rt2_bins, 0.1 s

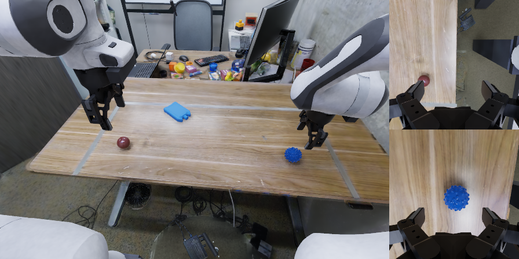R 455 -353 129, 2 0 -100, -100 0 -2, 85. L 328 247 316, 0 1 -100, -100 1 0, 85. Camera -14 -3 641, 68 7 -73, 9 -100 -2

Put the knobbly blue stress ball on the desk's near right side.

0 128 128 128 128 129 128 0 128 128 128 128 128 128 0
